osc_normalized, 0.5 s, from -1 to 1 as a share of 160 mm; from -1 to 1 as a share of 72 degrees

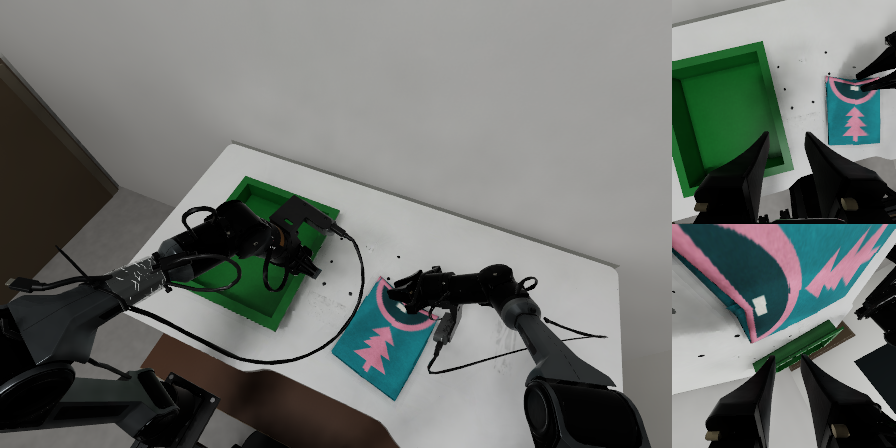R 382 -24 89, -12 76 -64, -87 24 44, 30. L 328 188 203, 34 -10 -93, -27 -96 0, 44. Camera 84 0 788, 49 21 -84, 38 -92 0

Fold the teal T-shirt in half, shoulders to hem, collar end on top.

[-0.031, -0.619, 0.533, -0.050, -0.107, -0.110, 0.05, 0.000, 0.000, 0.000, 0.000, 0.000, 0.000, 0.11]
